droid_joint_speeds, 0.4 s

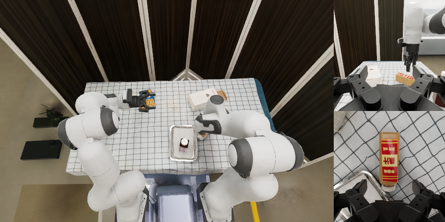R joints 38 -8 -37 -157 -10 150 2, 392 -231 114, 0 0 -100, -60 -80 0, 85. L joints 23 24 -11 -124 -78 88 102, 520 93 249, 1 -100 0, -100 -1 0, 85. Camera -118 13 1253, 49 1 -87, -3 -100 -2

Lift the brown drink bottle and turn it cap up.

[-0.02, 0.10, -0.01, 0.06, 0.14, 0.01, -0.11, 0.01, 0.00, 0.00, 0.00, 0.00, 0.00, 0.00, 0.00, 0.00]
